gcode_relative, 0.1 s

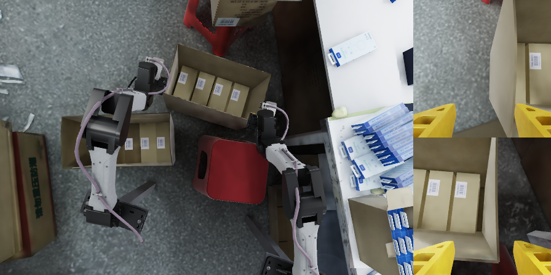R 506 -73 -204, 56 10 -82, 14 -99 -2, 48. L 505 387 -175, 56 10 -82, 10 -99 -6, 48. Camera 271 122 848, 7 -1 -100, 34 -94 4

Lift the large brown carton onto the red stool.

T1 G91 G1 X-5.3 Y5.2 Z0.1 A-0.1 B0.2 C0.4 S47.9
T2 G91 G1 X-5.8 Y5.2 Z0.1 A-0.1 B0.6 C0.4 S47.7
